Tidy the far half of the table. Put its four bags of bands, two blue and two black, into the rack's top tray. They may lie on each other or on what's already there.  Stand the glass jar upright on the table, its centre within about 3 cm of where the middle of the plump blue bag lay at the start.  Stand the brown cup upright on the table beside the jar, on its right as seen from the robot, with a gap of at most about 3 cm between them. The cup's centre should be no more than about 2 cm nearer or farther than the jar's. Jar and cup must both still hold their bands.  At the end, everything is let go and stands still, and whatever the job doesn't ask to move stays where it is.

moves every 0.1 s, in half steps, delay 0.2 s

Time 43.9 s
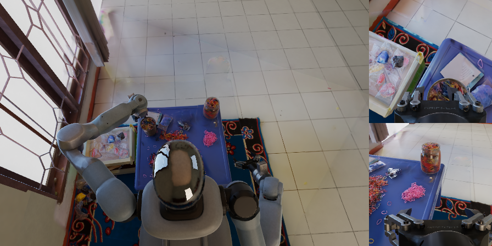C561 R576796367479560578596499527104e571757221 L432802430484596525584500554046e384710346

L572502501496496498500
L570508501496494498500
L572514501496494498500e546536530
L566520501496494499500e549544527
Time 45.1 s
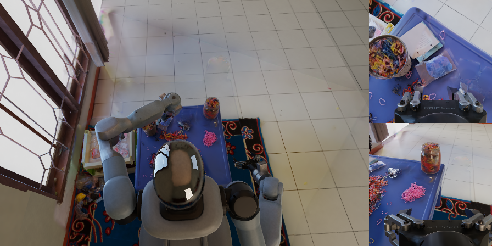C561 R576796367479560578596499527104e571757221 L474814431487598518578500562046e414727362

L556548501496496498500
L550550500496494499500
L548546500498494500500e561540500
L528532500e539534497
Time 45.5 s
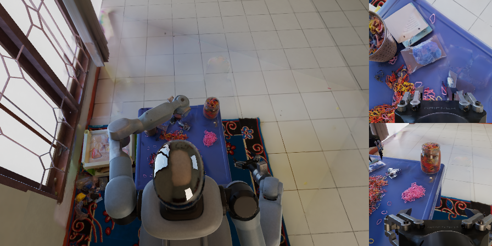C561 R576796367479560578596499527104e571757221 L486823432488598516576499565046e425733364

L525528495
L524524501498496500500
L531526498
L514516500
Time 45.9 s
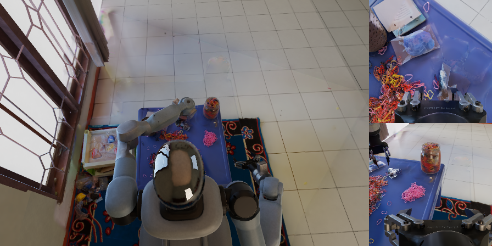C561 R576796367479560578596499527104e571757221 L491827432488598515575499566046e431737364

L508514499
L510514499498498500500
L512516498
L508512499
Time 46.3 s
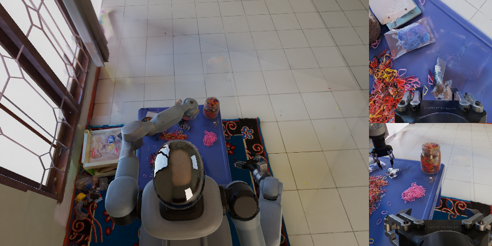C561 R576796367479560578596499527104e571757221 L495830432488598514574499567046e436738364

L504508499
L506508499
L508510497
L508512497
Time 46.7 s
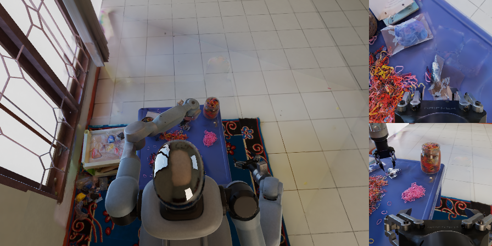C561 R576796367479560578596499527104e571757221 L496831433488598514574499567046e439739364

L506512499e513514496
L502508498e509512495
L501504496
L500502498
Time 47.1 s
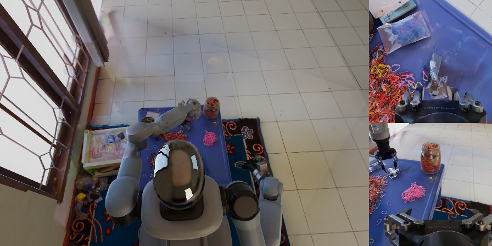C561 R576796367479560578596499527104e571757221 L498833433488598514574499567046e441740363

hold
L498508500
L496514501
L494518503
L494518503
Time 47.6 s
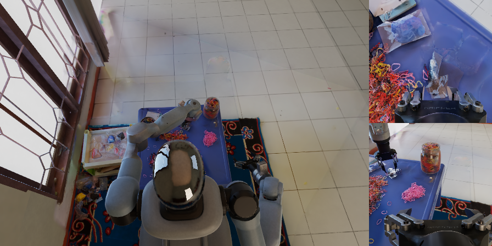C561 R576796367479560578596499527104e571757221 L497834433488598514574500567046e441741363

L496512499
L498512500
L498512502
L498514502
